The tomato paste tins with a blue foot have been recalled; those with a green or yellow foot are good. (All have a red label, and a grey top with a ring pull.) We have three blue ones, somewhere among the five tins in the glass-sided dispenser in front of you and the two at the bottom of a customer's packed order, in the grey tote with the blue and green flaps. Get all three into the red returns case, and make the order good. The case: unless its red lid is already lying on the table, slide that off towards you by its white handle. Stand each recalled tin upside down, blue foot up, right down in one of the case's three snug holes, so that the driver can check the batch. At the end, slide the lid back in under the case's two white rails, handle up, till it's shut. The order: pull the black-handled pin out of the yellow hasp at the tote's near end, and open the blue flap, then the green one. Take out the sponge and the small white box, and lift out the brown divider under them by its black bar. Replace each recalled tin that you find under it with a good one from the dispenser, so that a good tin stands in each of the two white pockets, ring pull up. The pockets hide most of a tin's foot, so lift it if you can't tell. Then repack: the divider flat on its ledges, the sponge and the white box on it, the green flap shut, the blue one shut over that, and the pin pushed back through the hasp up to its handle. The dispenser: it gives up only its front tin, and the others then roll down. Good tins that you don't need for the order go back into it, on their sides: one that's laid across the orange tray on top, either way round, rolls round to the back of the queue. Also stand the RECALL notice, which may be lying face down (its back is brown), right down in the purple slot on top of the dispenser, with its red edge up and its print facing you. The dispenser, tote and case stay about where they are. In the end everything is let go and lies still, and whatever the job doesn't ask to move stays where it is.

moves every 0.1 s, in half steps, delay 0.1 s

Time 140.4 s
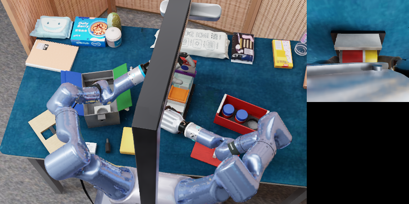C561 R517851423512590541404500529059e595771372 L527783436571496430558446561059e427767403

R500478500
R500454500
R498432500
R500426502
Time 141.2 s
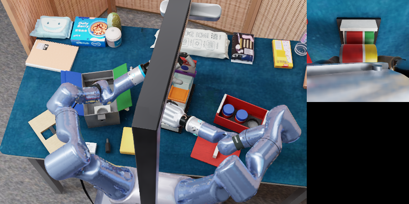C561 R518838423512591540404500529059e599760373 L527783436571496430558446561059e427767403

hold
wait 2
R494494503505490491490 L488512499506504515507
R488488501512478480490 L476524499512508529507
R486488500515470476490 L468528502514510533506
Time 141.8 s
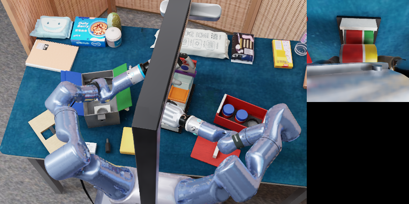C561 R517837423514589544403504524059e598758374 L525785436570503428562448559061e426764403

R487492496513470474490 L471532497512512533500
R490492499513470474490 L470532500512510535500
R488490497513470474490 L468530502514510535500
R488490499515470474490 L470530500512510535500
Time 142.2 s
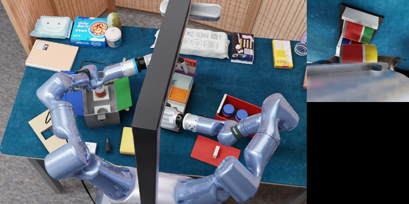C561 R514834423518581555402519504059e594749378 L519790436561525425577460549062e423752405

R488490499515472474490 L470532500512510535500
R490490499515472474490 L470530500512510535500
R490490499513470474490 L469530498514512535500
R488490499513470474490 L470530500514512533500
